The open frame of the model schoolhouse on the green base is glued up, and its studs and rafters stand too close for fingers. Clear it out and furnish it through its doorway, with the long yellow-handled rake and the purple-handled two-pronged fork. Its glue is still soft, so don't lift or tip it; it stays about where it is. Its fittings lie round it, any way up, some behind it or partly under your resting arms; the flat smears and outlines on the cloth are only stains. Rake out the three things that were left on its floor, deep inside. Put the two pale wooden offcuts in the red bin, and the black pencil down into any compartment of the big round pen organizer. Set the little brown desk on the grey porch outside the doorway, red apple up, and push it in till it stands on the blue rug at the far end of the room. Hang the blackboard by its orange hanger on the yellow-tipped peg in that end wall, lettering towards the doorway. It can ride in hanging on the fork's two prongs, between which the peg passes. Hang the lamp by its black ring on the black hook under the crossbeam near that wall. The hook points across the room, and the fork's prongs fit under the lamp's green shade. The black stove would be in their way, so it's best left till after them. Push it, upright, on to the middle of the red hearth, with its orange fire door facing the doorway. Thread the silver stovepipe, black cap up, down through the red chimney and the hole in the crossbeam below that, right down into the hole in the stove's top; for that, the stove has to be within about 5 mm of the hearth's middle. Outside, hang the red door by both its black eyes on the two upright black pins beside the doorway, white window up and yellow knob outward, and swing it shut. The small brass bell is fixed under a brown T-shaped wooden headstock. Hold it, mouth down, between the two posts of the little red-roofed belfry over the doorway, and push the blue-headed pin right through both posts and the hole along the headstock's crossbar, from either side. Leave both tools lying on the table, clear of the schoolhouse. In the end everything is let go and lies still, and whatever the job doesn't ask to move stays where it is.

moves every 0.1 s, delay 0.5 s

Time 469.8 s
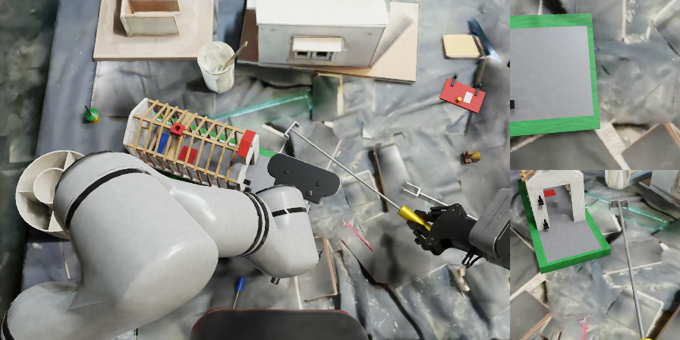C570 R568693298449576541563500578018e610641213 L518697288515598509589490455035e478572271

L499499506505514489500
L499499505505513490500
L499500502505514490500
L500499501505514490500
L498501500505513490500e452528510
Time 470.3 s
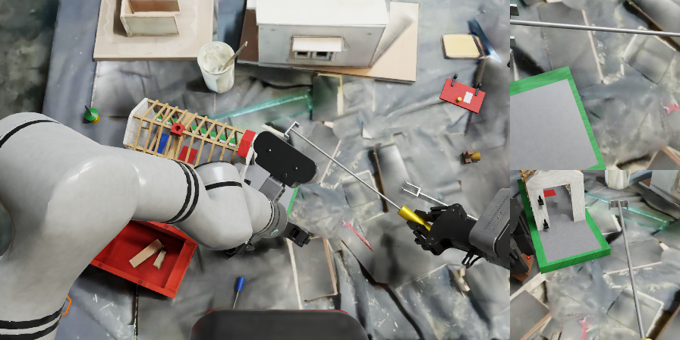C570 R568693298449576541563500578018e610641213 L518696295536593510570481431035e463575280

L497502499505513490500
L495503499505512490500
L494505499504511490500
L494507496503511491500
L495509492502511491500
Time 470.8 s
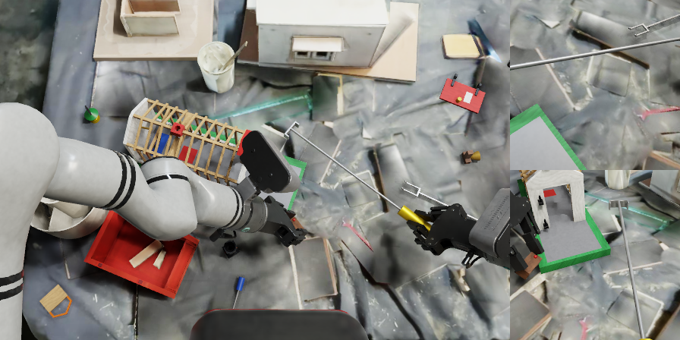C570 R568693298449576541563500578018e610641213 L519695296555583506543478413035e443586285

L498508489502512490500
L499508487501512490500
L500509484501513490500
L501509483502514490500
L502508483501512491500
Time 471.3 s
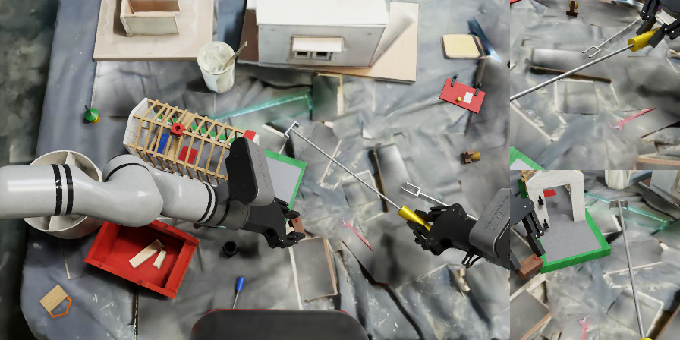C570 R568693298449576541563500578018e610641213 L519696294571570498511486402035e418614280

L502507485501510493500
L502506488501509494500
L501503493500504496500
L501502494500503497500
L500502493501505496500
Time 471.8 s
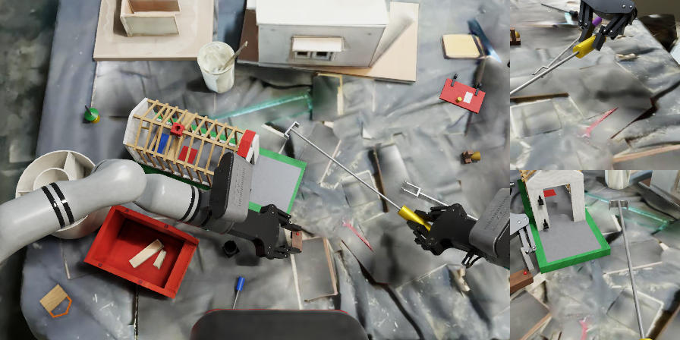C570 R568693298449576541563500578018e610641213 L519701288579558483484493402035e415633272

L501503493501506496500
L501504492501506496500
L502503493501506496500
L502501496500503498500
L501499498
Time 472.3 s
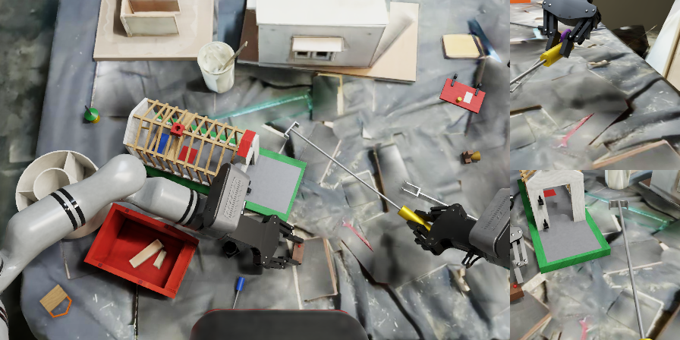C570 R568693298449576541563500578018e610641213 L519702285581554476474497404035e417638270

hold
hold
hold
hold
hold
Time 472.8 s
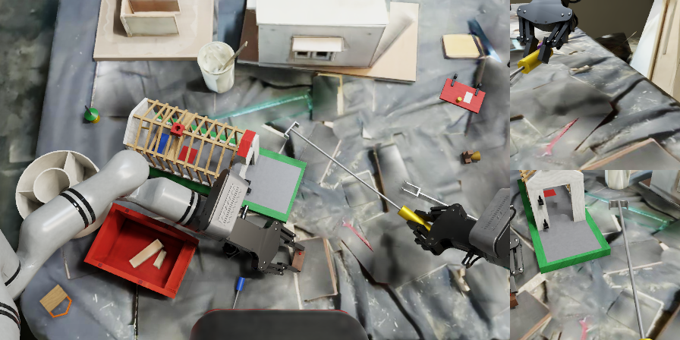C570 R568693298449576541563500578018e610641213 L519704282581550471467499406035e421641270

hold
L500503500
L500506500
L501505499
L501502498
L501501498
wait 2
L500501499500501499514
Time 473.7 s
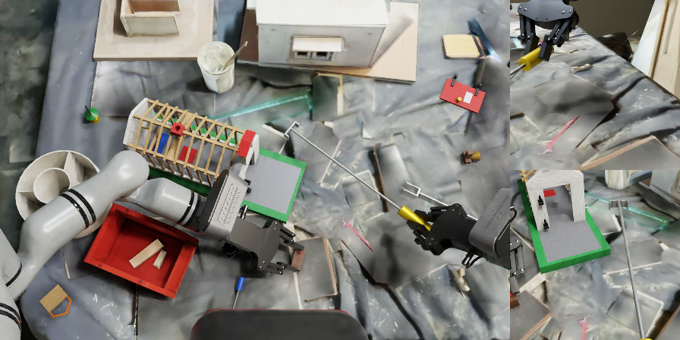C570 R568693298449576541563500578018e610641213 L519705283582550472467500405035e421641269

L500501499500500500514
L501499500500500500510
hold
hold
hold
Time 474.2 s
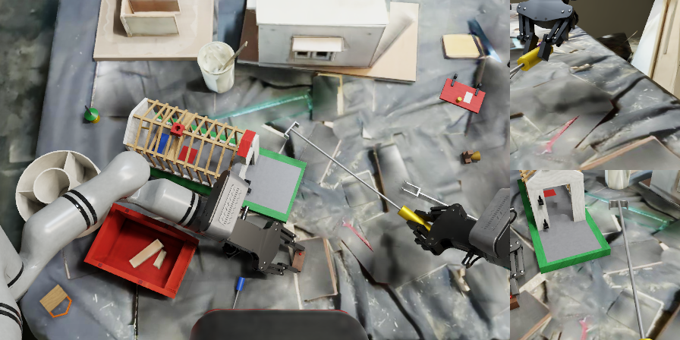C570 R568693298449576541563500578018e610641213 L519705282582550471467500406042e421642269

hold
hold
hold
hold
hold
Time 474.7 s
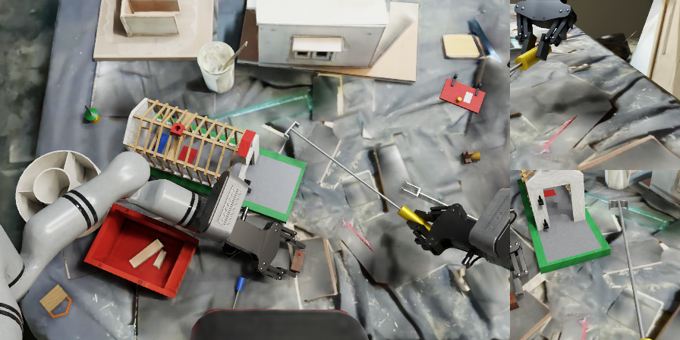C570 R568693298449576541563500578018e610641213 L519705282582550471467500406048e421641270

L494490502
L489480504
L491478500504504502500
L496481492508509504500
L502487487511513505500
L504493486512514506500
L506494486512514506500
L506495487512514506500
L505496490512514506500
L504497491512515506500
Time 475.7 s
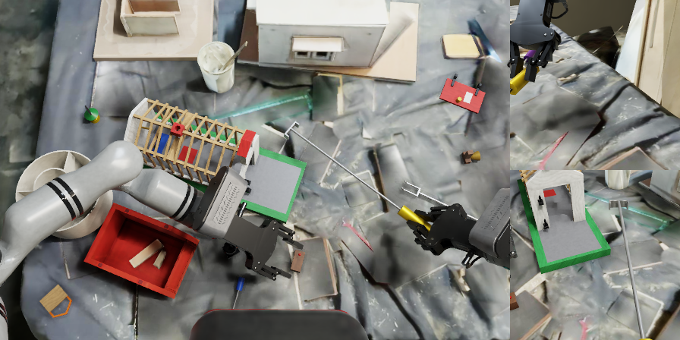C570 R568693298449576541563500578018e610641213 L517696278574558466453508412048e419632274

L503498494512515506500
L502498494512514506500
L501499495512514506500
L500499497512515506500
L500500499512515507500
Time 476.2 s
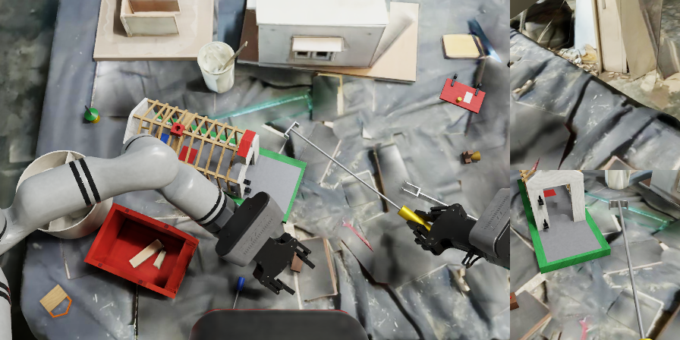C570 R568693298449576541563500578018e610641213 L520693273560571463433518428048e424623281

L500501498511515507500
L500502501511515506500
L500502504511515506500
L500503507512514506500
L501503509512514506500
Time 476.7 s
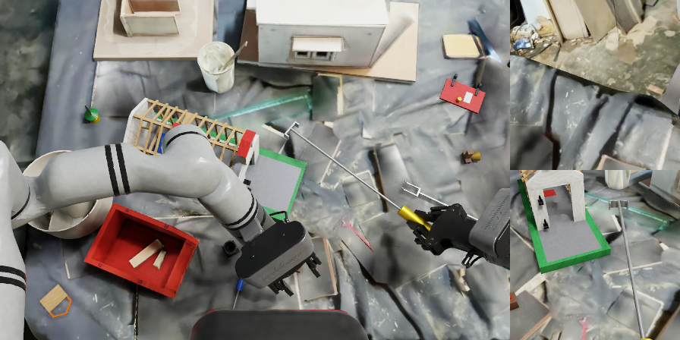C570 R568693298449576541563500578018e610641213 L520693272542585467415523452048e436613287

L501504512511515507500
L502504514511514507500
L503505517511514506500
L503505520512515506500
L503505520511513506500
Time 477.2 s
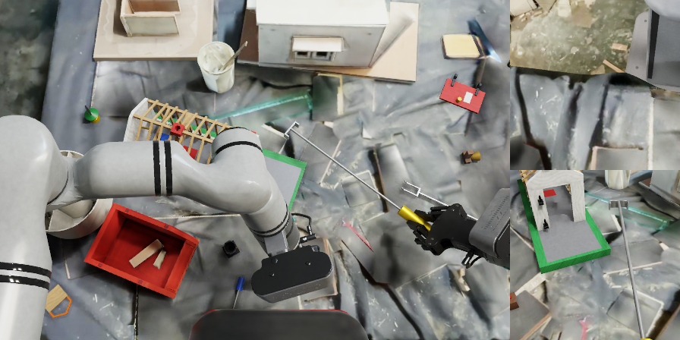C570 R568693298449576541563500578018e610641213 L521694275525594477404520480048e449605289

L503505516508511505500
L502504514507508504500
L500503507504504502500
L500502506503504502500
L500503508504505502500
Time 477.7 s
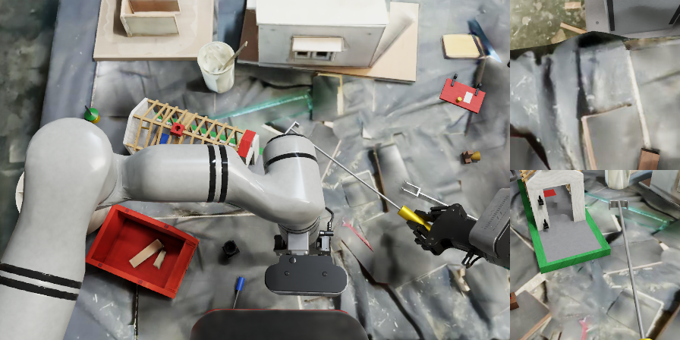C570 R568693298449576541563500578018e610641213 L522696286509599494401510511048e463601287

L501503507504504502500
L501503506503504502500
L501502506503504502500
L500502507503504502500
L500502506503503502500
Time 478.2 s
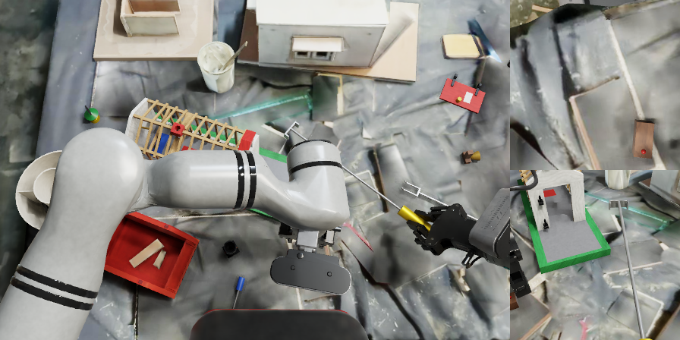C570 R568693298449576541563500578018e610641213 L523697291505600502402505521048e468600285

L500502502
hold
hold
hold
hold
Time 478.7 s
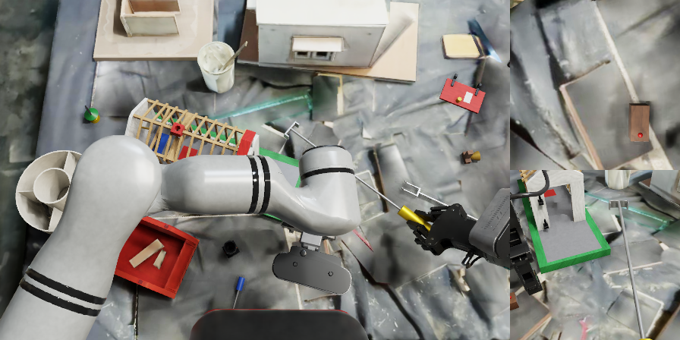C570 R568693298449576541563500578018e610641213 L524697294503600506404501527048e471600284

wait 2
L497506491500500500480
L494511481500500500480
L495508486499501500488
L497508492
L497511491
L496512488
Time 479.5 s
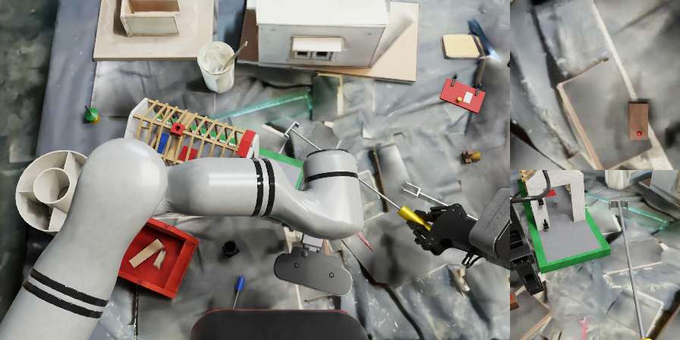C570 R568693298449576541563500578018e610641213 L523699292502600507404500527042e472600284

L497510490
L499506495
L500506498
L500507499
L500508499
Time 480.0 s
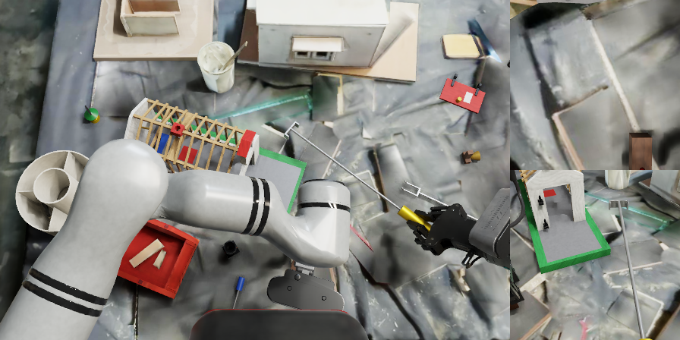C570 R568693298449576541563500578018e610641213 L521704286502600507404500527030e471602284

L500508499
L500508499
L500507499
L500504500
hold
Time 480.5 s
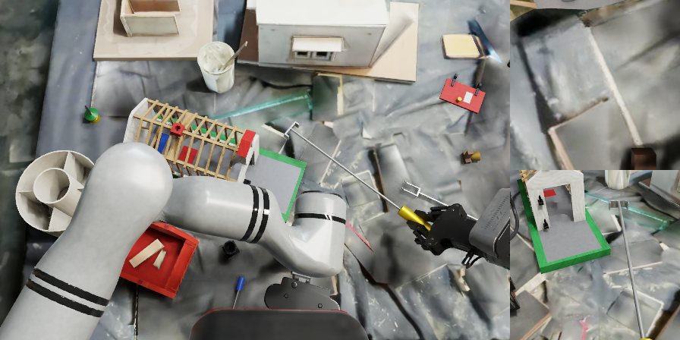C570 R568693298449576541563500578018e610641213 L521707285502600507404500528030e471603284

hold
hold
L500501499500499500470
L500500499500499500470
L500500499500500500483
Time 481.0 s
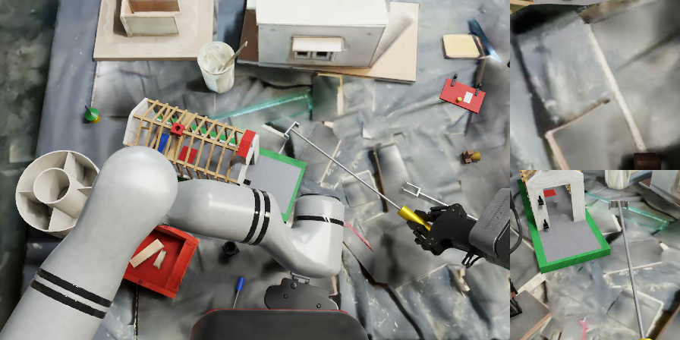C570 R568693298449576541563500578018e610641213 L521710285502600507404500528030e472605284

L500500499500500500483
L500500500500500500483
L500500500
hold
hold
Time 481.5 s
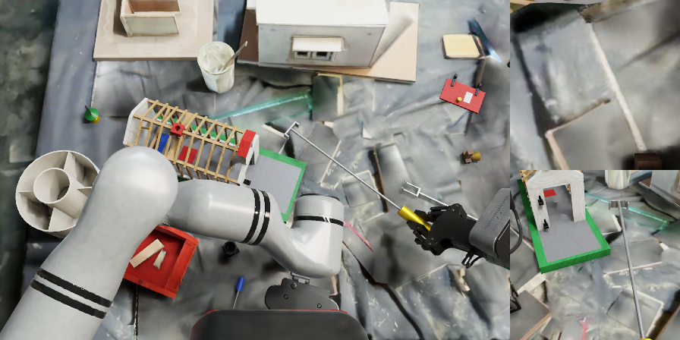C570 R568693298449576541563500578018e610641213 L521710285502600507404500527018e472605284

hold
L500489501
L500479502
L498480518500501499490
L494487531
L494492529501499500490
L495494526500500500490
L494495530499502500490
L492495536
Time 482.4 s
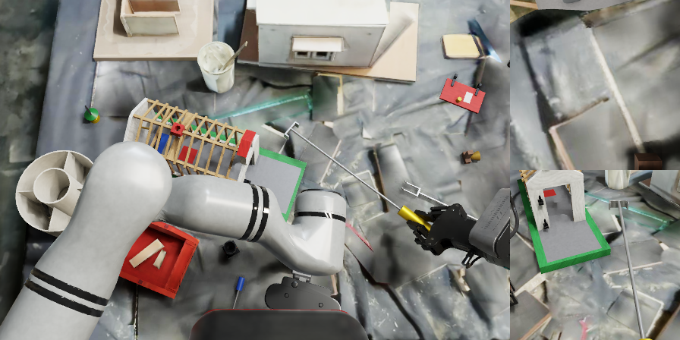C570 R568693298449576541563500578018e610641213 L520704289502600506404500529018e470602284

L493495533500500500490
L494496528
L495498523499500500490
L497499513
L498503509
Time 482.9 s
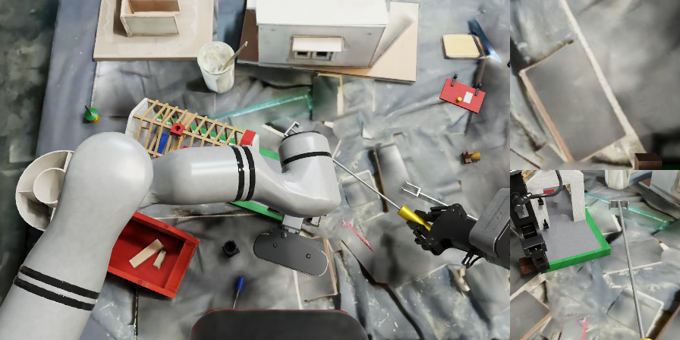C570 R568693298449576541563500578018e610641213 L517701304502600507405500531018e468602285

L499505509499501500490
L498505509
L500504505
L501505502
L501507499
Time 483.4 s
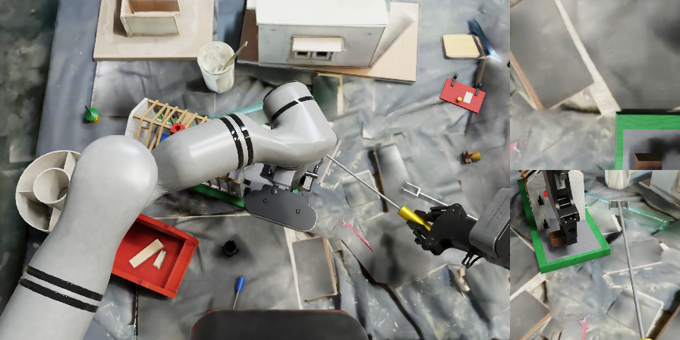C570 R568693298449576541563500578018e610641213 L515700316502600507405500532018e469604285

L501507498
L500508499
L499508500
L499505500
L499502500
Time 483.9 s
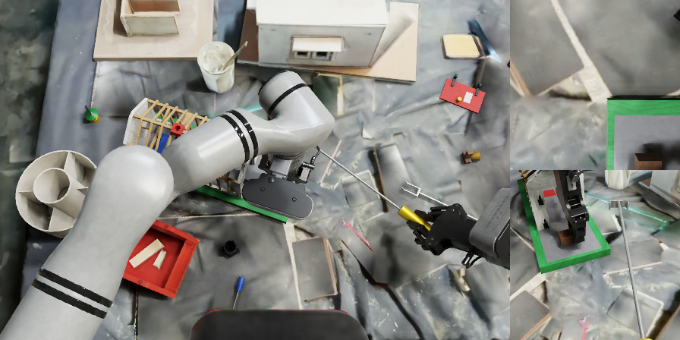C570 R568693298449576541563500578018e610641213 L515703319502600506405500533018e472608284

hold
hold
L499500500500501500514
L499500500500501500512
L499500501501500500509
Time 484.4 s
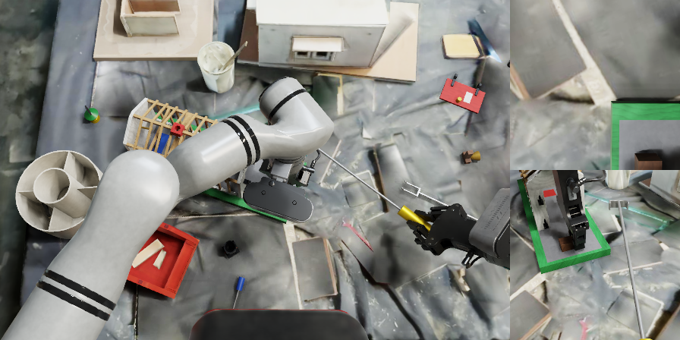C570 R568693298449576541563500578018e610641213 L515705319502600506405500533018e472609283

hold
hold
hold
hold
hold
hold
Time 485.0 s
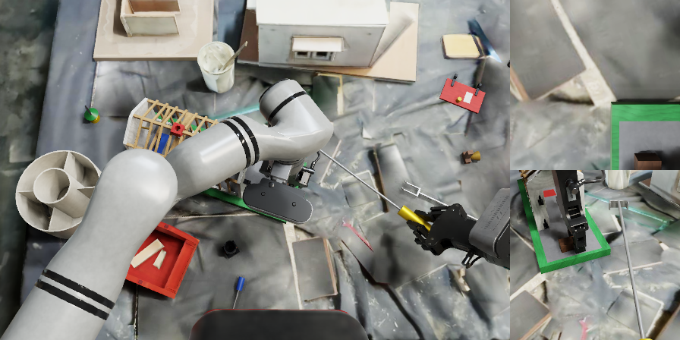C570 R568693298449576541563500578018e610641213 L515706318502600506406500533028e472609283

hold
hold
L500489500
L500478499
R504501499500498499490 L500469492499497500500
R507501497499495499490 L501467484498494500500
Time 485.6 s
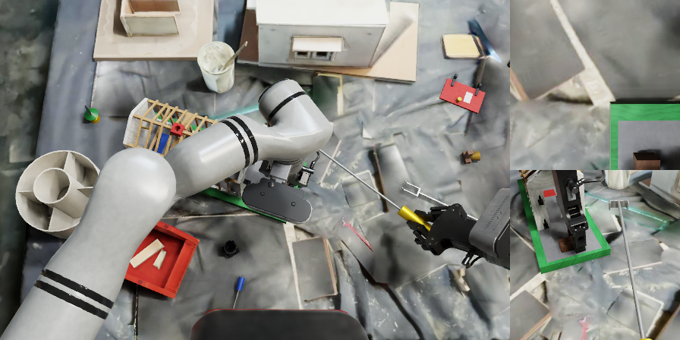C570 R568693298449576541563500578018e610641213 L514706319502600507406500533028e471607284

R507501498499496500490 L501473487499495500500
R508500498500495500490 L497477483499493500500
R510501496500492499490 L493478475498490500500
R512501496499492499490 L491477474498489499500
R512501495499491499490 L483481480498490499500
R513501495500490499490 L474486484498492499500
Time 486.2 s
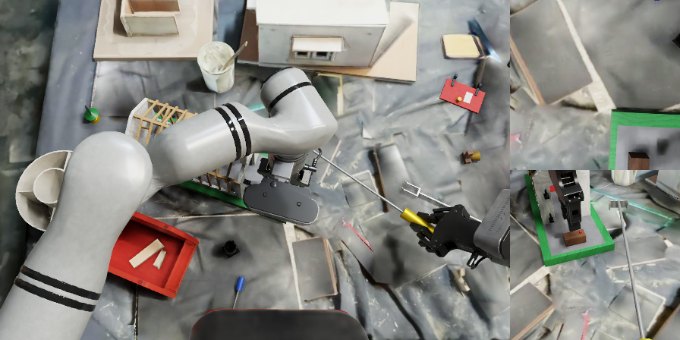C570 R570693297448576538559500580018e612640214 L514693314501600505404500527028e466599286

R514501495499491499490 L469489487498492499500
R508501497499495500490 L481493493498495499500
R506502498500495500490 L479495496498495499500
R507505496500494499490 L471496492498495499500
R509505496499494499490 L464495493498494498500
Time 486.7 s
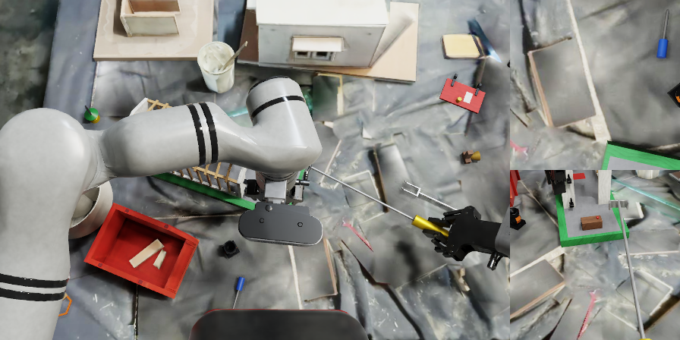C570 R576694294444577529545500589018e614637219 L506684302501600502400501508028e456590287

R506503498499496500490 L478497496499496499500
R502506500 L478497497499495499500
R500510500 L472497494498495498500
R500513500500499500490 L464497495497494499500
R500508500 L478497497498496499500
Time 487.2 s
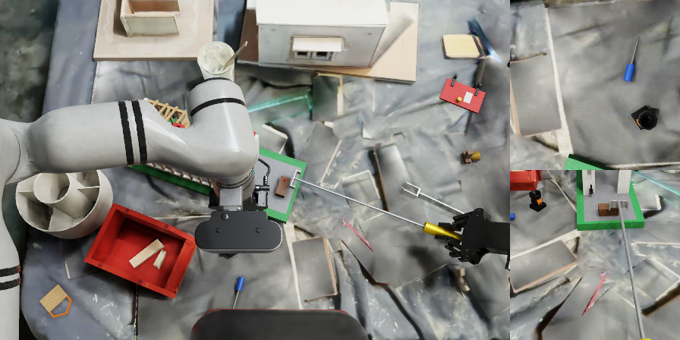C570 R580696292442578522535500594018e616636223 L492681298503600498400503499028e441586286

R500503500 L479497496499496499500
L472497493498496498500
L465497494498494498500
L478497497499495499500
L478498496499496499500
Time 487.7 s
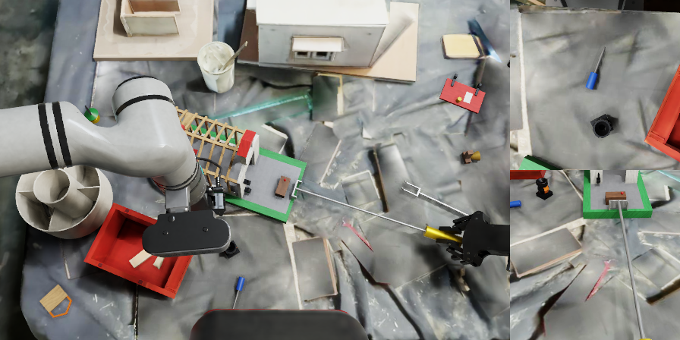C570 R581700292441578520533500594018e615636225 L478680296505600496401504490028e426584283

L472498493498496498500
L464498493498493499500
L479498496499495499500
L479500495498495499500
L473501492497494498500
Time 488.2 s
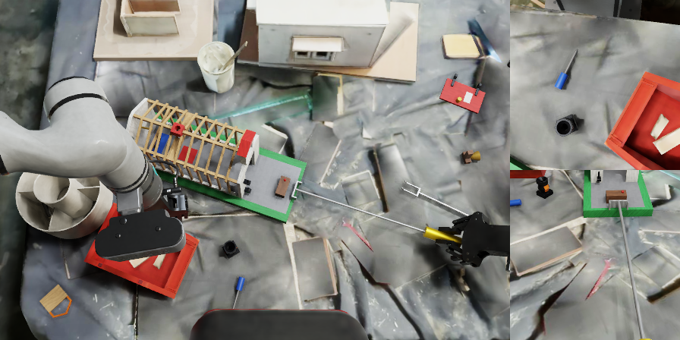C570 R581701292441578520533500594018e615636225 L463679293508599493402506483028e413581275

L465502491497492499500e482491476
L478501494499494499500e491492485
L479502495499493500500
L473504491497492499500
L465506489496490499500
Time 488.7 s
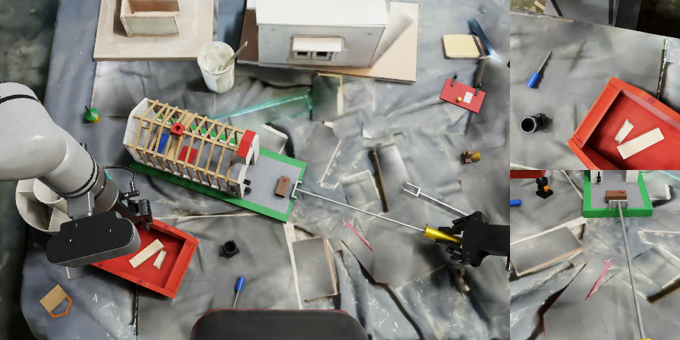C570 R581701292441578521533500594018e615636225 L448679289510599490404507473028e403579266

L478504494498493500500
L479505493498493500500
L474508491497491499500
L467510487496488500500
L481506492498492500500
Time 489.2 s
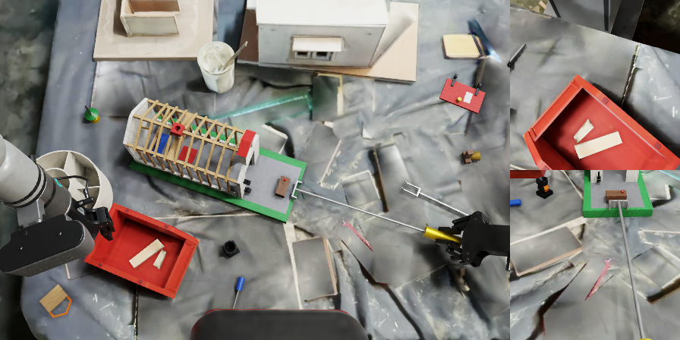C570 R581701292441578521533500594018e615636225 L436681286513598488408507462028e397578258

L480507492498492500500
L474510491497490499500
L470512488496489500500
L482508491497492500500
L486506493498494500500
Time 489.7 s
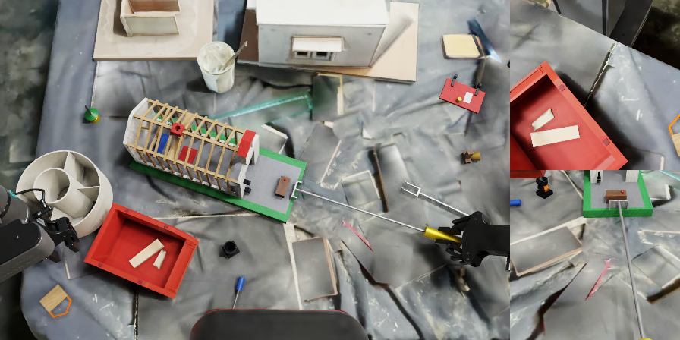C570 R581701292441578521533500594018e615636225 L423685281514598486415505448028e393578251

L486506494498494500500
L485506494498494500500
L489504495499496499500
L492504495499496499500
L494503496499497500500
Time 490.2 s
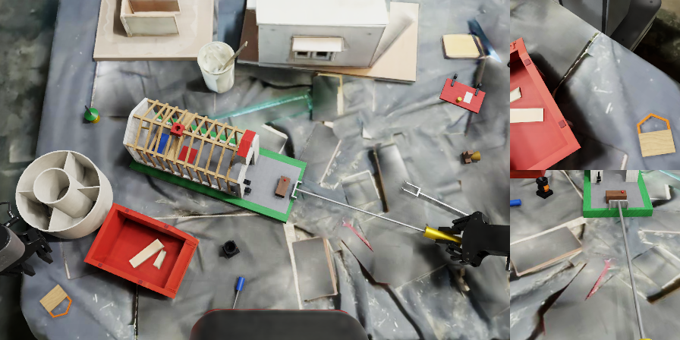C570 R581701292441578520533500594018e615636225 L411690277516597483423502436028e391580248

L495503497499498500500e501499502
L495503498499498500500
L495501501500497500500
L496502500
L497502499
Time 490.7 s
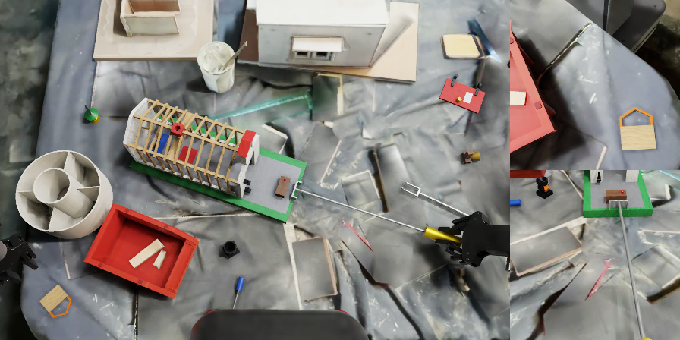C570 R581701292441578520533500594018e615636225 L406692274518597482428500431028e390581247

hold
hold
L502500500
L502500500
hold
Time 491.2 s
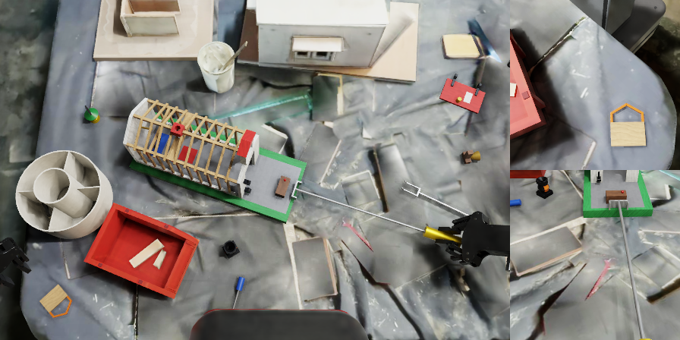C570 R581701292441578520533500594018e615636225 L403693274518597482430500429028e390581247

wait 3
R497499501
R494499501
R492499501
R492500501
R493500501
R494500501
R494500502
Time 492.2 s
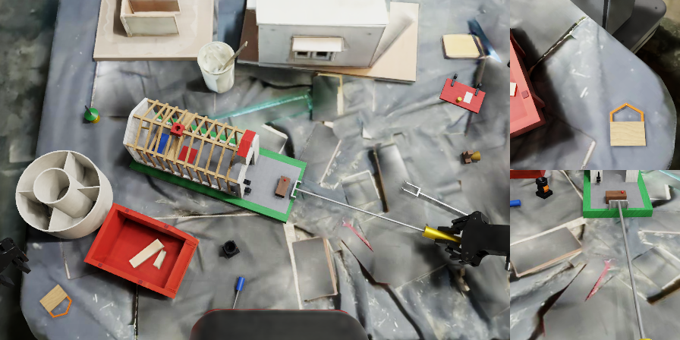C570 R580700292441578521533500594018e615637225 L403693274518597482430500429028e390581247

R493500503
R492500503
R494500502
R495500502
R494500503
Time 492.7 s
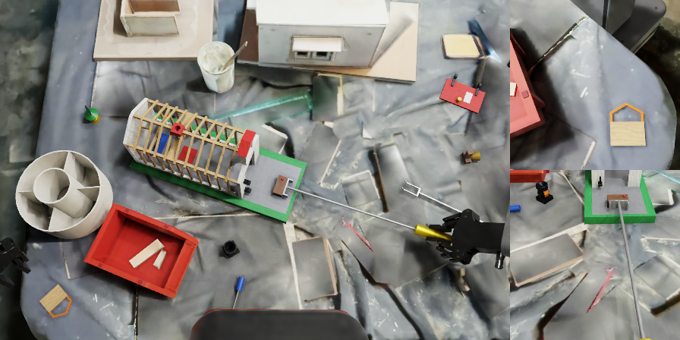C570 R577700293441578520533500594018e614638225 L403693274518597482430500429028e390581247

R493499503
R493499503
R493500503
R493500502
R493500502
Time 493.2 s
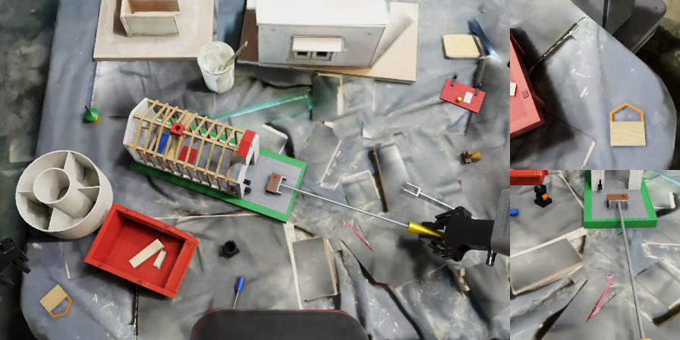C570 R574700295441578520533500594018e614638226 L403693274518597482430500429028e390581247

R493500503
R493499503
R493499503
R493500503
R493500503
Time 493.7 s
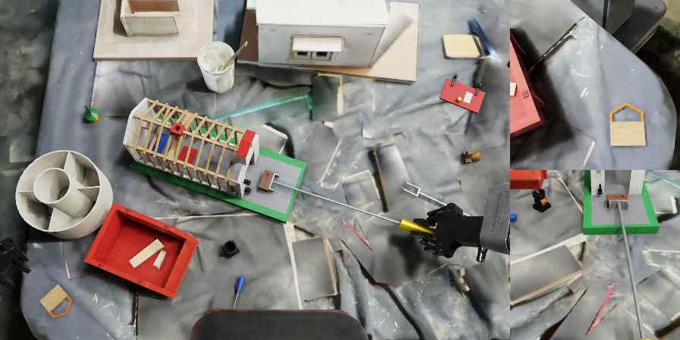C570 R570700296441578520533500594018e613639227 L403693274518597482430500429028e390581247

R493500503
R493500503
R493499502
R493499502
R493500503
